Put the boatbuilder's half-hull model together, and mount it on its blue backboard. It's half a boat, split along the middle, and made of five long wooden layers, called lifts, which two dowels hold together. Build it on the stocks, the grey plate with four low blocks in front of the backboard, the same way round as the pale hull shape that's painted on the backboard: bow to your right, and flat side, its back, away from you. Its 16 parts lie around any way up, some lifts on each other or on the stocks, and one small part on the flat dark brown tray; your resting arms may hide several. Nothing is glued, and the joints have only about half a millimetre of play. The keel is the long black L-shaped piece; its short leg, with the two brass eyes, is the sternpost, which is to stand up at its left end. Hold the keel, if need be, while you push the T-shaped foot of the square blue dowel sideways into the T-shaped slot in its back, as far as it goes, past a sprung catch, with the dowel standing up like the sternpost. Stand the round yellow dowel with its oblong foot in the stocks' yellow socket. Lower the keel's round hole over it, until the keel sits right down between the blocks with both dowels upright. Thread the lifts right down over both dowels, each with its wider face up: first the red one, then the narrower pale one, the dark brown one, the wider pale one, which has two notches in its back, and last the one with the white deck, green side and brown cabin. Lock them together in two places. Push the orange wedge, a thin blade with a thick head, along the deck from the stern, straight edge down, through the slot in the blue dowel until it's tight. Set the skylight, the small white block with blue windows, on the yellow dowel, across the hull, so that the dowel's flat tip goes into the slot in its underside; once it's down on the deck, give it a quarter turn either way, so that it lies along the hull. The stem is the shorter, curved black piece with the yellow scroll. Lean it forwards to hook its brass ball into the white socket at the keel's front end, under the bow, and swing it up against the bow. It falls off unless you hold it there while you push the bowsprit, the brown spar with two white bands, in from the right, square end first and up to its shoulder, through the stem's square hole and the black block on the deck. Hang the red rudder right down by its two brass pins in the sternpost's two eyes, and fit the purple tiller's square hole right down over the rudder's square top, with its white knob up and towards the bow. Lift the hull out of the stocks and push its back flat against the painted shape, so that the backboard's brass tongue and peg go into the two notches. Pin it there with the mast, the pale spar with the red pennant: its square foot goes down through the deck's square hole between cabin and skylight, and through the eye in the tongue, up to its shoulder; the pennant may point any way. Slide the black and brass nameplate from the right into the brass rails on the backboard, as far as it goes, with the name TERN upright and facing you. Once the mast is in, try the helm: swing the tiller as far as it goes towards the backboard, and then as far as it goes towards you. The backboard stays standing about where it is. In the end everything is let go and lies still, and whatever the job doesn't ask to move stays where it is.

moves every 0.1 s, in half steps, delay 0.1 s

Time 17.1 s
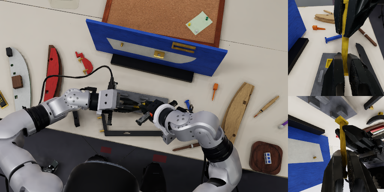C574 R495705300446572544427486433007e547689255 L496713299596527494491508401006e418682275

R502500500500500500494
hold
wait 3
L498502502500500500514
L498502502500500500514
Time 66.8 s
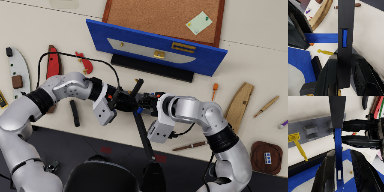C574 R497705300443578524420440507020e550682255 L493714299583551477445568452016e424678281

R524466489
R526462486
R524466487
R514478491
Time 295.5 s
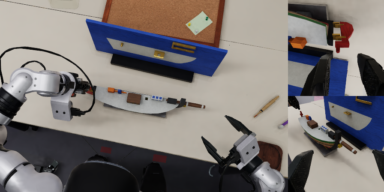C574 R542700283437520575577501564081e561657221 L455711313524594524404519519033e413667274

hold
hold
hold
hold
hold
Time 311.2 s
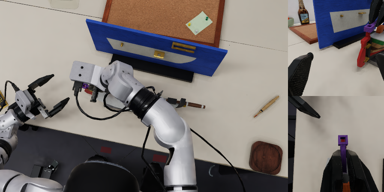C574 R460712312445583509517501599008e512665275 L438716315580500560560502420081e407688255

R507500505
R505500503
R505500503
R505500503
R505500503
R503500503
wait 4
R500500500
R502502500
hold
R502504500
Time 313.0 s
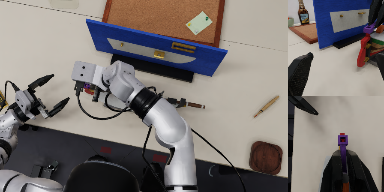C574 R461713313446583509517500599008e512666275 L438716315580500560560502420081e407688255

R502510500
R502512500
R504514501
R502512500
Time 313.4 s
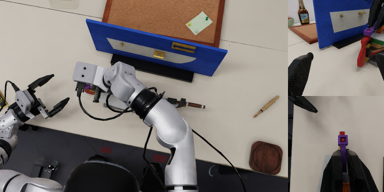C574 R461714313446583509517500599008e513667275 L438716315580500560560502420081e407688255

R502508500
R502506500
hold
hold
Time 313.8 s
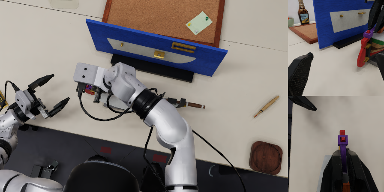C574 R462715313446583509517500599008e513667275 L438716315580500560560502420081e407688255

hold
hold
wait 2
R500502500500502500514
R500502500500502500513
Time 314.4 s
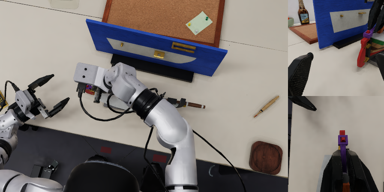C574 R462715313445583510517500599009e513667275 L438716315580500560560502420081e407688255

R500500500500502500510
R498496500
R498496500
R498496500
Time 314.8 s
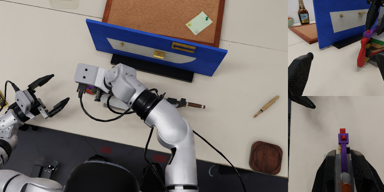C574 R462716313446584510518500598020e513668275 L438716315580500560560502420081e407688255

R498496500
hold
R502492500
R506488499
R512478497
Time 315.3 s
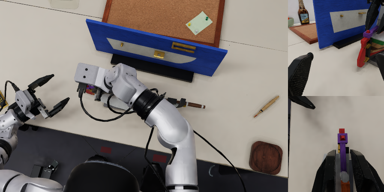C574 R462715313446583510518500598020e514667275 L438716315580500560560502420081e407688255

R515472493
R515470493
R512472491
R505484493
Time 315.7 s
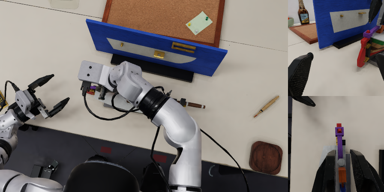C574 R466711313446584512519499598020e517665275 L438716315580500560560502420081e407688255

R499492494
R497496495
R497498497
R497496497
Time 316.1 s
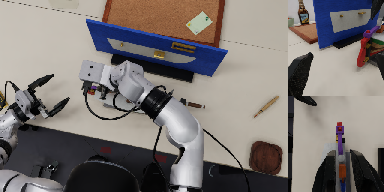C574 R466710312446584511519499598020e518664275 L438716315580500560560502420081e407688255

R498498498
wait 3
Re498470498
Re491442496
R500506500e479428490
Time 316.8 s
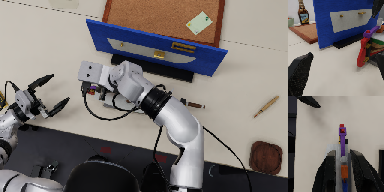C574 R465708311446583510517499599020e518661275 L438716315580500560560502420081e407688255

R509514502e466436487
R511506512500506502500e462444486
R511490524507508503500
R514488528508508500500
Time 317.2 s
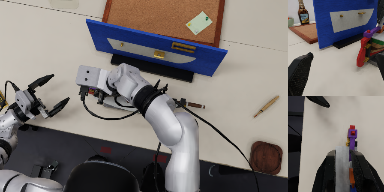C574 R464711308445583505514504599020e513652273 L438716315580500560560502420081e407688255

R516488525510508498500
R512488520510506498500
R509492512506504499500
R504496507
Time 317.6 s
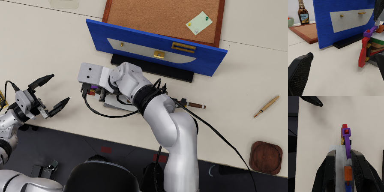C574 R466710311446584508517501599020e512650273 L438716315580500560560502420081e407688255

R503498505
R503498503
hold
hold
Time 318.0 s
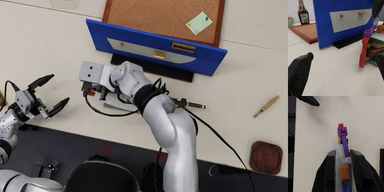C574 R466710312446584510518500598020e512649273 L438716315580500560560502420081e407688255

hold
hold
R491498506508506507533 L502486491497506503500
R482498512513510514533 L506472482493510508500
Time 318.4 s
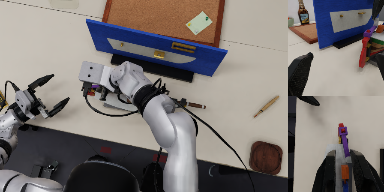C574 R466710312446583510518499598026e512649273 L438715315580500560560502420081e406686255

R468498515521516524520 L512458471490518512500
R460498515527520529500 L515448464489522515500
R455490508535528538500e551534508 L520442459487522515500
R451480502544532544500e555548509 L523438456487522517500
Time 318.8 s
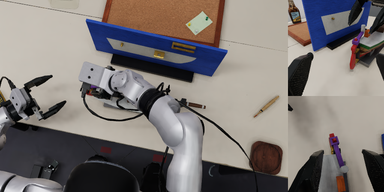C574 R463710315438574528531490595052e516651273 L439707311585510552552503415081e403675254

R459470482551534546500 L525452462488518511500
R469460472553538548500 L518460472491514508500
R496464462543546548500 L512480487496506501500
R512466459537552547500 L503488497
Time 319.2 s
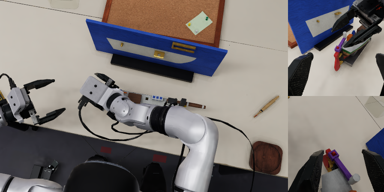C574 R460709314436546562558477578052e525660274 L442699305589520542542501409081e402661253

R538474465528560543500
R549480469521564541500
R560486473514566536500 L498498502
R569492477509568533500
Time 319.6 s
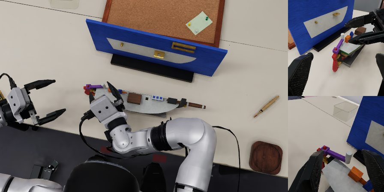C574 R468707311460522589588483544052e527673272 L443699304589520541542501409081e402660253

R578500481504568528500
R576504482501564524500e529664404
R568492492505554515500
R556468504514544509500
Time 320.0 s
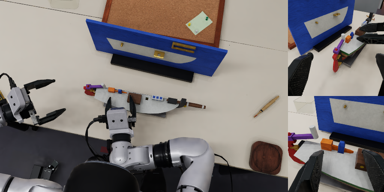C574 R482713306497523597600496504052e529693263 L443699305589520541542501409081e402660253

R544472503511532506500
R532482497506526507500
R518482498508514507500
R503482497507506505500
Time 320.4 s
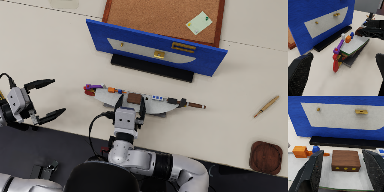C574 R490712307516521596599497484052e528704253 L443699305589520541542501409081e402660253

R497484497507500505500
R495488495503500505500
R495488495503500505500
R495490495503498505500
